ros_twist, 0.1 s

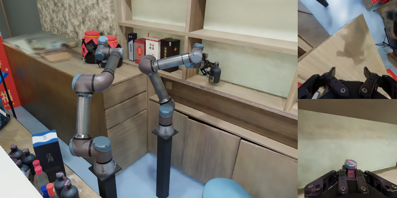R -134 -766 513, -24 -95 -21, -97 24 0, 29. L 640 -179 453, 43 -24 -87, 53 85 2, 88. Camera -1034 904 1119, 63 -62 -46, -70 -71 0

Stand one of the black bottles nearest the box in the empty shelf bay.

right_twist: {linear: {x: 0.148, y: -0.062, z: -0.036}, angular: {x: 0.00, y: 0.01, z: 0.23}}
right_gripper: {position: 0.000}
left_twist: {linear: {x: 0.000, y: 0.000, z: 0.000}, angular: {x: 0.00, y: 0.00, z: 0.00}}
left_gripper: {position: 0.088}
